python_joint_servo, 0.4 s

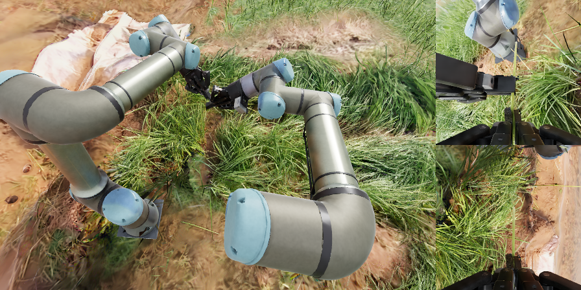R joints 83 -106 121 -100 -40 -8, 386 13 477, 3 78 -63, 1 63 78, 3. L joints 67 -79 92 -84 -139 -1, 432 21 473, -50 -60 -62, 0 72 -69, 4. Camera -152 -41 1142, 48 1 -88, 6 -100 1
right.servo_j([1.445, -1.848, 2.107, -1.742, -0.694, -0.133])
right.gripper.move(0.003)
left.servo_j([1.172, -1.374, 1.613, -1.475, -2.426, -0.020])
left.gripper.move(0.004)

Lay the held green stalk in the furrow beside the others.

right.gripper.move(0.024)
left.gripper.move(0.000)
